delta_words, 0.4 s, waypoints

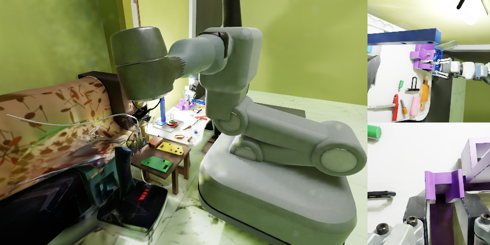R 30 521 1305, -25 87 -43, -87 0 50, 22. L -156 238 925, -9 47 88, 15 -87 48, 101. Camera 567, 0 46 89, 100 1 0

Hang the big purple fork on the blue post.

R right 20 up 40 near 10 tipnear 3 cw 6 tipright 1 close 22 L left 1 down 1 near 1 open 1
